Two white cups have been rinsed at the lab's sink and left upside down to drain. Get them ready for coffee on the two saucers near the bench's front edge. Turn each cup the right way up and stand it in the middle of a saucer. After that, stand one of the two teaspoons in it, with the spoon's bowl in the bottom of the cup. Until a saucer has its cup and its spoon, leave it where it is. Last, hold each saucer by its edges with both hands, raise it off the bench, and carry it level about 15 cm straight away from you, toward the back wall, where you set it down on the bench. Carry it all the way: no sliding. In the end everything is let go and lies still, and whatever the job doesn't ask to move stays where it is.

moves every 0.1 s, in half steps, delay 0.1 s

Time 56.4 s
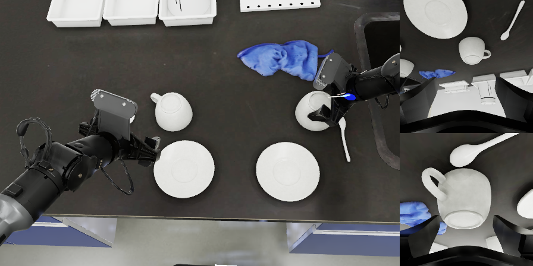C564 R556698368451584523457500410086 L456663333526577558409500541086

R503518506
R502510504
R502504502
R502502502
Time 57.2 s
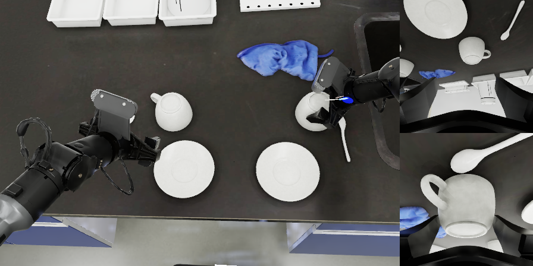C564 R556701368451584524456500410086 L456663333526577558409500541086

R502500502500502498460
R502500502500502498460
R502500502500502500460
hold
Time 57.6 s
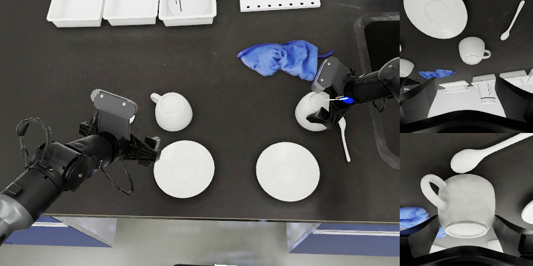C564 R556701368451584524456500410086 L456663333526577558409500541086

hold
R502490502 L501496506503494494500
R500480502 L501494514507488487500
R494460501500504502490 L506484526515476469460
R490440499500504504490 L509480533520466454460
R457416492495512514490 L513472531523462438468
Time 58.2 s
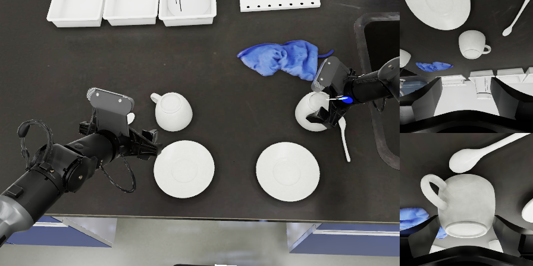C564 R556701368452584524454499411086 L457661335528572564406507533062

R427394486490522525490 L515464531522462428488
R393382473481532540490 L520454520521468420500
R366378463474540550490 L523448514519474416500
R360378454467542557490 L528444500514482410500
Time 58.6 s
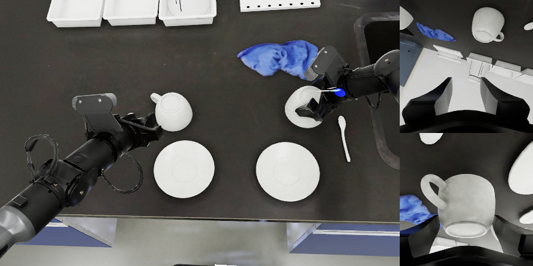C564 R546689366446581525443487419086 L460657339537551577410540517041

R361378450463542559490 L533442489512492411500
R369378443459540560490 L536440475508502411500
R376378438455538560490 L533438467506506409500
R384378434453534558490 L534438455500514410500
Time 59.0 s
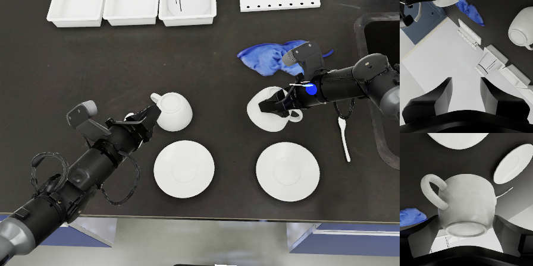C564 R524675358432569524433454442086 L465649338551527582437577514041

R390378429451532558490 L532438447499518412500
R397380424447528559490 L529440437493524414500
R403380420445526559490 L524440432491528416500
R411384419443522557490 L517448438490528429500
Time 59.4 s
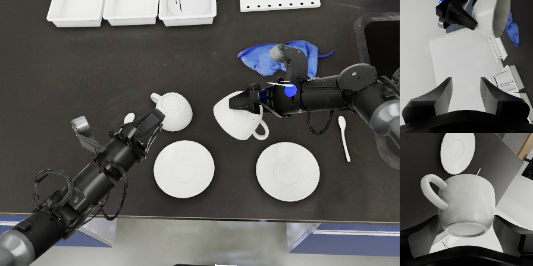C564 R508661347420556522440425473086 L471641329565502576481597514041

R417384417440520555490 L512456447489524441500
R431394426446514549490 L503470466493516460500
R444404432454512544490 L498482480496508476500
R466428459472506530490 L495490492501502488500
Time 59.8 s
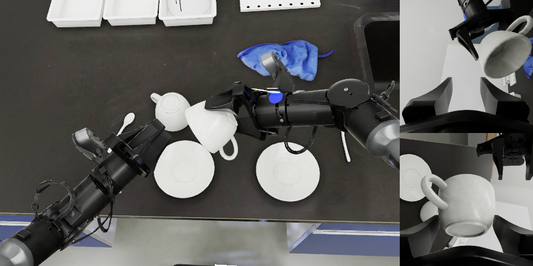C564 R496648334411543518458410507086 L475635321573487567510599508041

R480450478486502521490 L492494499501498492500
R489462493497498514490 L492496501501496494500
R492468497501498512490 L490498501501496494500
R492466497501498512490 L490498501501496494500
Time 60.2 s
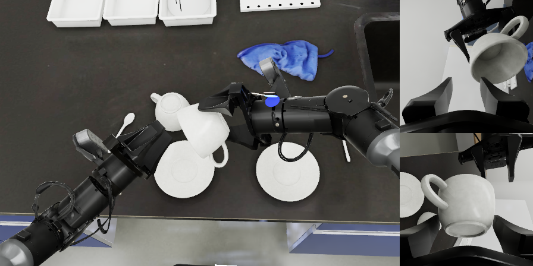C564 R493645331409539517464408517086 L475635320573486566513599507041

R492466497501498512490 L492496503
R494470497501496510490 L494498504
R496476494503496508490 L496500504
R498482496502496504490 L498504502
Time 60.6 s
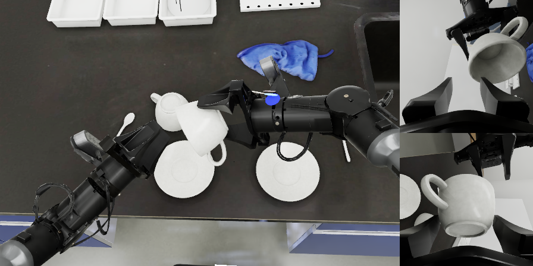C564 R493642331408536517467407518086 L474634320572483567515598509041

R498488500 L500504502
R500494502 L500504502
hold
hold
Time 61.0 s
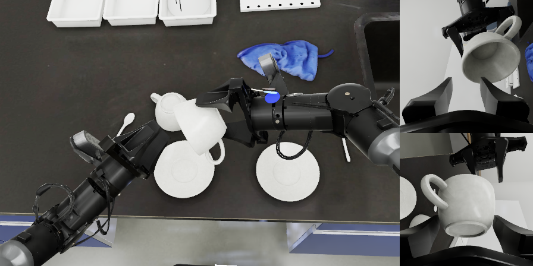C564 R492640331407534516469406516086 L474634321572483567515598509041

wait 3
L504498502
L510496503
L521492508
L531486513
L540484519
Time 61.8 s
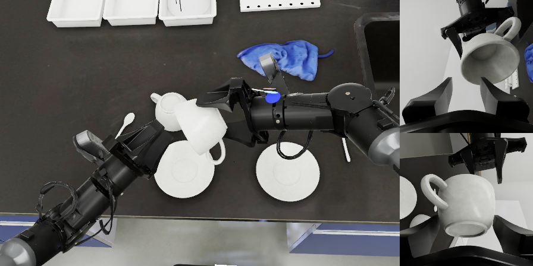C564 R492640331407534517469406516086 L475634321572483567515598508041

L544484522
L542484521
L538484517
L525488508
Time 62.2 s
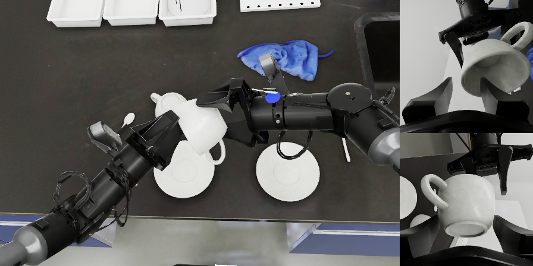C564 R492640331407534516468406516086 L482632325572483568515599508041

L514490501
L510490497
L508490497
L508490497
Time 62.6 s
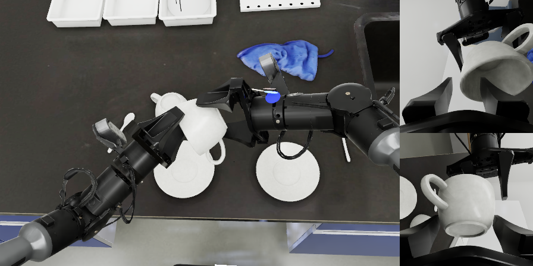C564 R492640331407534516468406516086 L483632326571484569515599507041

L508490497
L508492495502504502460
L506494496500504502460
L504496496500502500474
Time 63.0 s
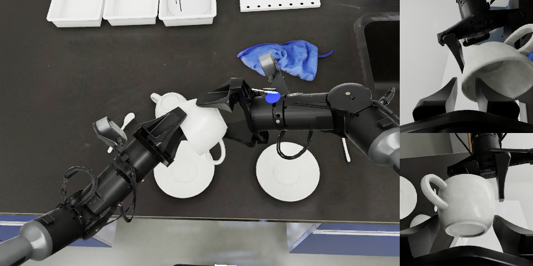C564 R492640331407534517468407516086 L484631326571484568515599508017

L502498496500502500492
R498500496 L500496496504500504493
R498498496 L500496496504500502493
R498498496 L500496498504500502493
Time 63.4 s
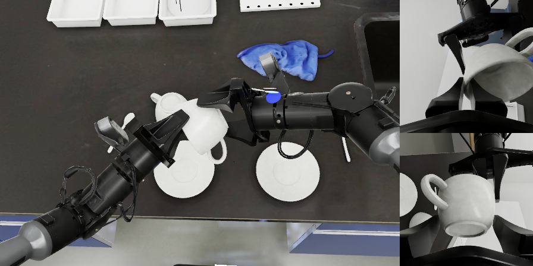C564 R493641331408535517467406513086 L484632326572485568516599506008

R498500498496502502514 L500496498
hold
R504502500 L492494495
R510504501 L486496495502500496493
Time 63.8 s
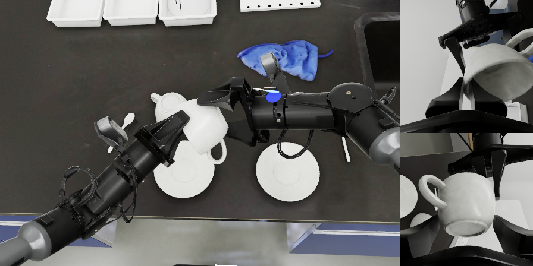C564 R493640331408534517469407517086 L484631325573484567513599509007

R521502506504496498500 L476506496496498496493
R531502511506496496500 L468514497494498499493
R541506513509498491500 L481532516487496511493
R547514512513498485500 L499546534482496522493
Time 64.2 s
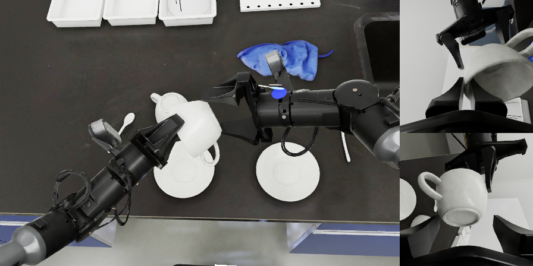C564 R495638332407532517471406520086 L482633324573487567508599510007

R554542499517496468500 L521562556475494536493
R559564491520496454500 L535572575472492547493
R569582482525496442500 L539582577471492557493
R577596481526498434500 L538586569471492561493
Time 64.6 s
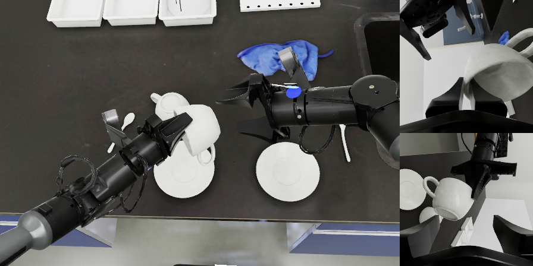C564 R502640331411542517460410514086 L484646332571515569481598499007

R590600490532500429500 L531586556471494563493
R598596500534502429500 L526582544471496563493
R605586505538500429500 L515578533471496561493
R607578511542500430500 L508574523471498563493
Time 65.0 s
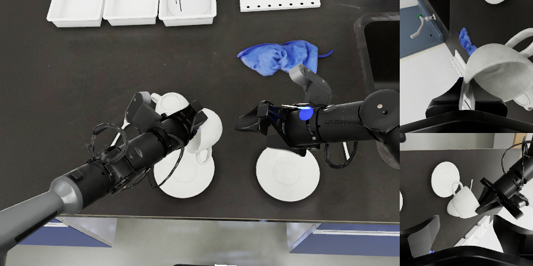C564 R514650325428566522433426503086 L489662341557551564444581485007

R610566519546498430500 L497568510471500565493
R612558525548498430500 L490564501470500567493
R611544531550496431500 L483558487470498567493
R612536537552494431500 L474554478470498569493
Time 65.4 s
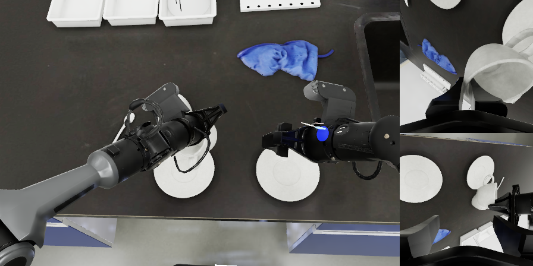C564 R529657323450580534414450491086 L490675343534578553417551477007

R606528541555490433500 L463548469468500569493
R600522544557486433500 L455544464468500571493
R580522543551484441500 L453538462471498563493
R564522543546484450500 L451536462475496556493
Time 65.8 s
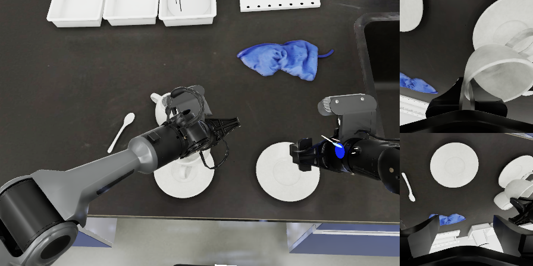C564 R543661323472582549404478481086 L489684339506592538404516477007

R540516541535486465500 L455518472485492539493
R523508540528486474500 L458502481492490525493
R513500539522488480500 L459488489497488516493
R511498537523488482500 L459484493499488514493
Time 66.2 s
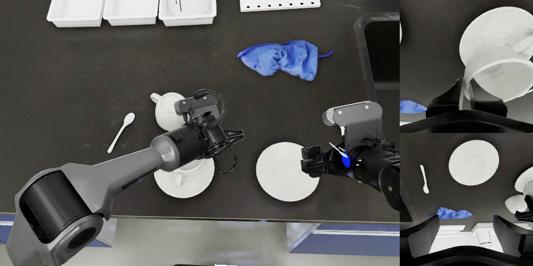C564 R548663324479581555403490478086 L489690336494595531402501480007

R509498537521488482500 L461484493499488514493
R509500537521488482500 L461484493499488514493
R509498533519488484500 L465484493499488512493
R506500528515490487500 L471486492499490510493
